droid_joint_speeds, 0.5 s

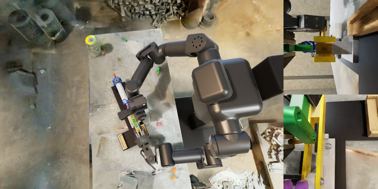R joints -48 -26 64 -94 -143 50 -80, 340 6 93, -8 24 -97, 28 -93 -25, 10. L joints 8 9 0 -114 176 -14 72, 376 64 148, 29 -94 -20, 96 29 1, 14. Camera 364 209 1220, -4 -31 -95, -99 12 0

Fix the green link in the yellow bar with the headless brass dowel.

[0.00, 0.00, 0.00, 0.00, 0.00, 0.00, 0.00, 1.00, 0.00, -0.01, 0.00, 0.09, 0.00, 0.07, -0.02, 1.00]
